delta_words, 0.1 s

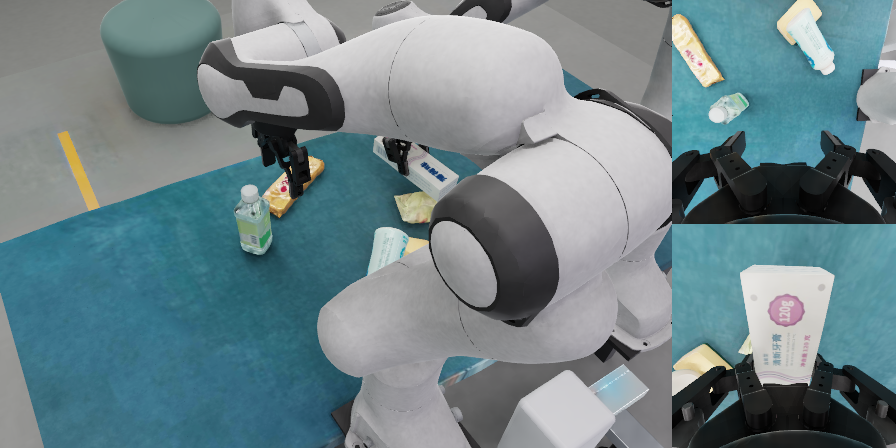R 166 846 956, 20 97 -17, 72 -2 69, 54. L -86 656 705, 1 100 -3, 53 -3 -85, 85. Camera 955, 0 74 68, 100 0 0

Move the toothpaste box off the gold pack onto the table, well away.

R right 53 down 2 near 4 cw 4 tipleft 1 close 40 L down 5 away 6 tipaway 0
